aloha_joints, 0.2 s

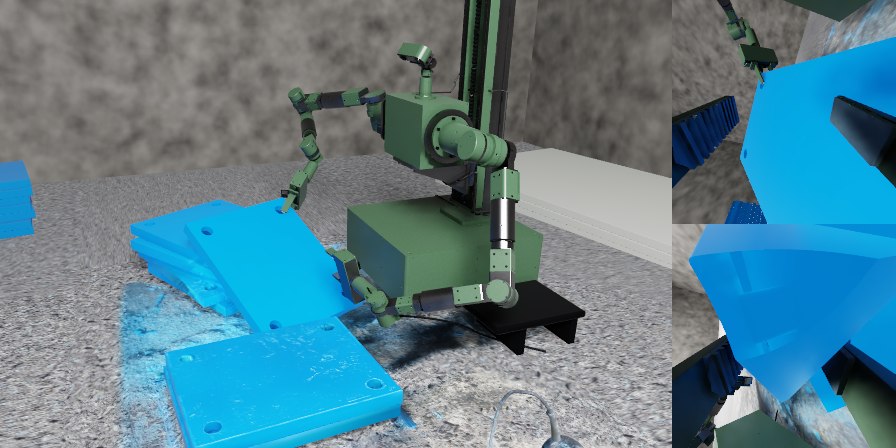R joints -16 33 -19 -128 2 34 143, 419 -253 258, 62 56 -55, -13 -62 -78, 54. L joints 72 60 -36 -81 38 -47 11, 357 106 199, 10 -99 -1, -26 -2 -96, 83. Camera 938 1742 965, -32 -88 -34, -94 34 0
[1.263, 1.050, -0.634, -1.419, 0.669, -0.816, 0.189, 0.97, -0.288, 0.568, -0.335, -2.233, 0.041, 0.595, 2.493, 0.63]

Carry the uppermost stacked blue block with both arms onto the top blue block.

[1.263, 1.050, -0.634, -1.419, 0.669, -0.816, 0.189, 0.96, -0.258, 0.582, -0.347, -2.244, 0.073, 0.622, 2.477, 0.50]
